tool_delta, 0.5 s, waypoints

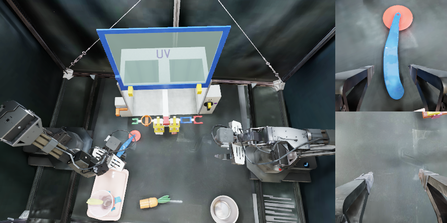R 198 782 181, -57 82 3, 6 0 100, 61. L -223 965 200, 27 82 51, 88 1 -48, 51. Camera 1000, 1 92 39, 100 -1 0

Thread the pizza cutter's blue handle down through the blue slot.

R500500500500500500501 L500499527500501501499
